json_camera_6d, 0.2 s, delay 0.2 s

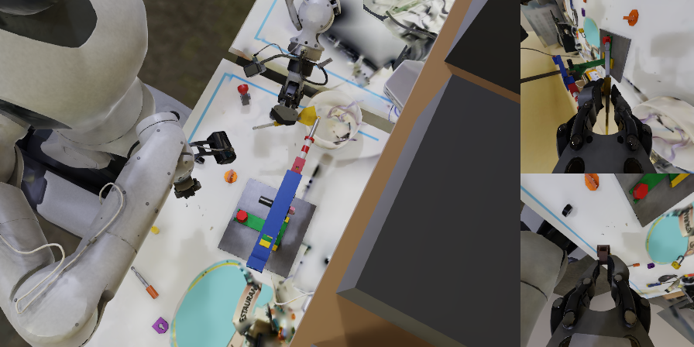R -165 26 1051, 0 29 96, 43 87 -26, 13. L 57 -128 1114, -28 92 28, 16 -24 96, 12. Camera 1199, 0 -29 -96
{"right": {"position": [-0.165, 0.026, 1.051], "rotation": [0.904, -0.410, 0.119, 0.427, 0.866, -0.262], "gripper": 0.013}, "left": {"position": [0.057, -0.128, 1.114], "rotation": [-0.945, -0.317, 0.078, 0.160, -0.244, 0.956], "gripper": 0.012}}

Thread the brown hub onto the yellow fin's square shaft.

{"right": {"position": [-0.165, 0.026, 1.051], "rotation": [0.904, -0.411, 0.119, 0.428, 0.865, -0.262], "gripper": 0.000}, "left": {"position": [0.012, -0.091, 1.101], "rotation": [-0.970, -0.233, 0.074, 0.091, -0.063, 0.994], "gripper": 0.000}}
